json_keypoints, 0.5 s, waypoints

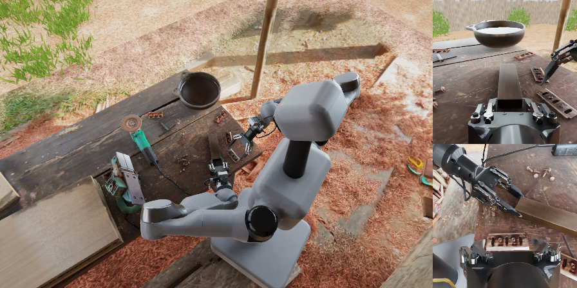R 291 -135 17, 23 63 -74, 94 -34 1, 87. L 355 -62 13, 62 -67 -40, -73 -68 0, 46. Camera 2 469 1228, 28 -43 -86, -83 -56 1
{"right": {"points": [263.0, -210.4, 105.9, 240.6, -116.3, 16.8, 341.6, -152.7, 17.7]}, "left": {"points": [279.8, 18.5, 61.2, 330.5, -84.2, 12.6, 378.9, -39.2, 12.8]}}

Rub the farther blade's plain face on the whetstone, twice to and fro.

{"right": {"points": [264.0, -206.3, 98.3, 241.1, -112.1, 9.4, 342.5, -148.6, 9.9]}, "left": {"points": [279.9, 18.6, 61.2, 347.1, -68.7, 12.7, 362.1, -54.8, 12.8]}}
